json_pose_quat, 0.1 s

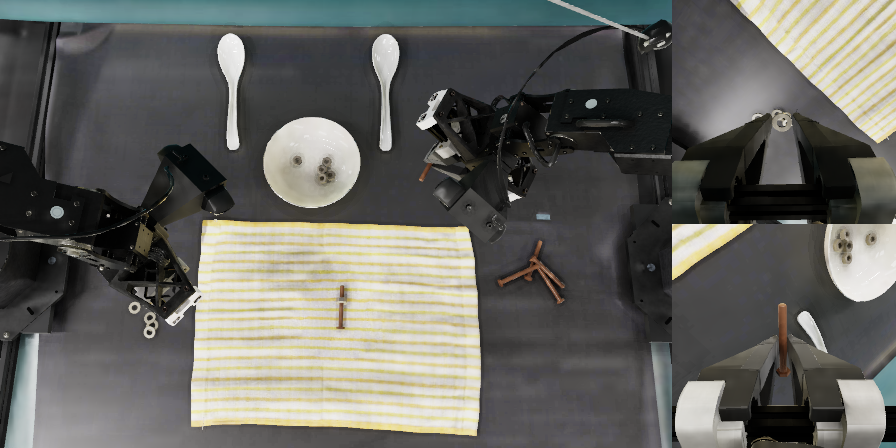R 126 -111 99, 16 47 -87, 45 75 49, 4. L -31 220 106, -1 -2 -100, -69 -73 3, 14. Camera -162 6 797, 27 1 -96, 2 -100 -1
{"right": {"position": [0.126, -0.111, 0.099], "rotation": [0.020, 0.243, 0.936, 0.255], "gripper": 0.004}, "left": {"position": [-0.031, 0.220, 0.106], "rotation": [0.013, 0.929, -0.369, -0.002], "gripper": 0.014}}

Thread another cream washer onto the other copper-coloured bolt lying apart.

{"right": {"position": [0.109, -0.089, 0.115], "rotation": [-0.017, 0.292, 0.896, 0.336], "gripper": 0.000}, "left": {"position": [-0.025, 0.197, 0.124], "rotation": [0.022, 0.912, -0.409, 0.002], "gripper": 0.000}}
